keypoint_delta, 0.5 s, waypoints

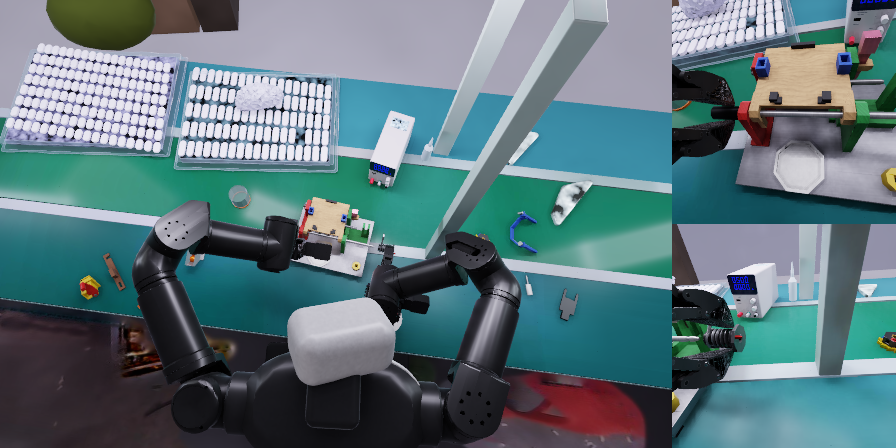R 157 1283 369, 18 57 80, -13 82 -56, 27. L -136 1282 441, 4 86 50, -19 50 -85, 18. Camera 1389, 0 94 34, 100 0 0

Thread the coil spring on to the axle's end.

R493500501496522485503478515 L500500500504491515497509485
